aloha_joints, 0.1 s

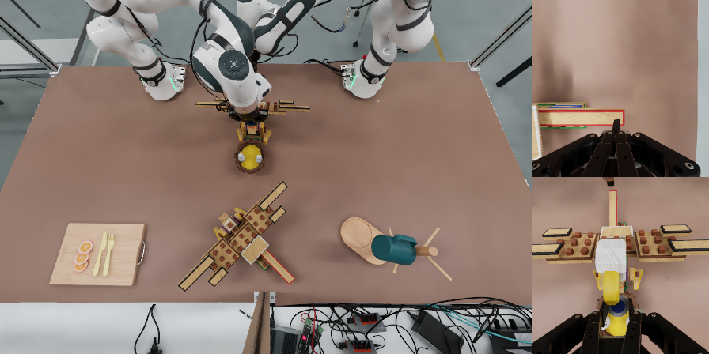R joints 32 17 20 -105 6 115 -128, 341 -41 227, -23 2 -97, 5 100 1, 35. L joints -57 24 -34 -122 22 140 -13, -6 -44 106, 0 0 -100, -100 6 0, 0. Camera 827 28 939, -34 -2 -94, 0 100 -2
[-1.000, 0.416, -0.600, -2.128, 0.381, 2.435, -0.221, 0.00, 0.551, 0.299, 0.356, -1.830, 0.103, 2.001, -2.233, 0.40]

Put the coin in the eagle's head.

[-1.000, 0.416, -0.600, -2.128, 0.381, 2.435, -0.221, 0.00, 0.576, 0.220, 0.356, -1.921, 0.077, 2.053, -2.177, 0.00]
